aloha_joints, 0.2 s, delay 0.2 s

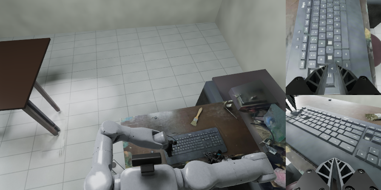R joints -12 -5 -72 -79 72 -51 21, 214 -423 22, 61 50 -61, 63 -78 0, 0. L joints 16 -88 26 -91 -88 38 15, 261 -189 43, 4 -42 -91, -99 -12 1, 15. Camera -94 11 1266, 57 -3 -82, -8 -100 -3
[0.276, -1.534, 0.456, -1.589, -1.537, 0.666, 0.262, 0.19, -0.208, -0.079, -1.253, -1.372, 1.249, -0.895, 0.364, 0.00]

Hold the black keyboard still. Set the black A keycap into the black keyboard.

[0.263, -1.540, 0.460, -1.585, -1.542, 0.656, 0.265, 0.00, -0.208, -0.079, -1.253, -1.372, 1.249, -0.895, 0.364, 0.00]
